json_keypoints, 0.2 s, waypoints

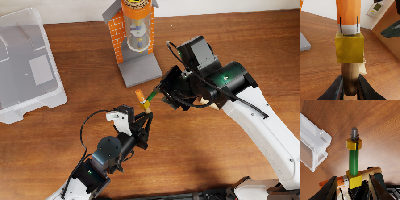R 290 -23 257, 22 55 -80, -61 -56 -56, 33. L 250 16 190, 74 -64 -20, -47 -71 53, 15. Camera 23 29 893, 37 -3 -93, -8 -100 0
{"right": {"points": [263.7, -89.6, 353.0, 306.6, -8.1, 271.6, 274.3, -38.1, 241.8]}, "left": {"points": [161.2, 92.8, 214.4, 242.1, 3.7, 199.6, 258.3, 28.3, 181.0]}}

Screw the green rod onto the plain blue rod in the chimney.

{"right": {"points": [262.2, -90.0, 355.4, 305.6, -8.3, 274.5, 274.1, -37.9, 244.8]}, "left": {"points": [160.4, 92.4, 218.2, 246.5, 9.7, 202.3, 255.7, 23.8, 191.5]}}
